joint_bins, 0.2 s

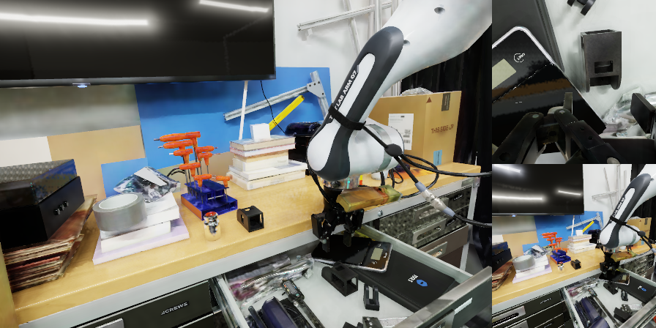R joints 0 20 -3 -130 3 152 -2, 540 -25 288, 2 1 -100, 6 100 1, 58. Camera 98 374 652, 91 -34 -23, -36 -93 -7

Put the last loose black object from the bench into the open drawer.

129 119 124 133 128 114 154 201
